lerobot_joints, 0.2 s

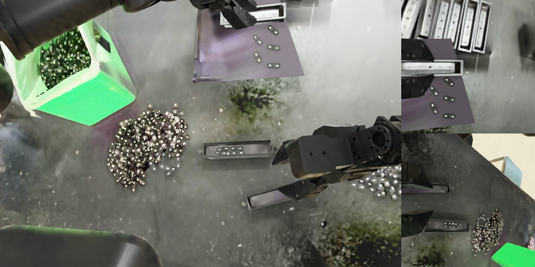R joints 7 -82 21 -140 -26 19 51, 226 -124 84, -16 63 -76, 97 24 0, 39. L joints 87 171 70 -62 53 41 -46, 535 -46 59, 2 -29 -96, -100 -4 -1, 22. Camera 146 -205 884, 18 28 -94, 5 -96 -27
{"right_j1.pos": 7.3, "right_j2.pos": -82.4, "right_j3.pos": 21.0, "right_j4.pos": -139.6, "right_j5.pos": -25.6, "right_j6.pos": 18.6, "right_j7.pos": 50.9, "right_grip.pos": 36, "left_j1.pos": 86.8, "left_j2.pos": 171.4, "left_j3.pos": 69.6, "left_j4.pos": -61.8, "left_j5.pos": 53.3, "left_j6.pos": 40.8, "left_j7.pos": -45.9, "left_grip.pos": 20}

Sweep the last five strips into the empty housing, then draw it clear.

{"right_j1.pos": 9.9, "right_j2.pos": -88.5, "right_j3.pos": 20.3, "right_j4.pos": -139.0, "right_j5.pos": -27.6, "right_j6.pos": 12.7, "right_j7.pos": 49.1, "right_grip.pos": 46, "left_j1.pos": 87.9, "left_j2.pos": 170.9, "left_j3.pos": 71.4, "left_j4.pos": -62.1, "left_j5.pos": 51.8, "left_j6.pos": 41.6, "left_j7.pos": -46.3, "left_grip.pos": 0}
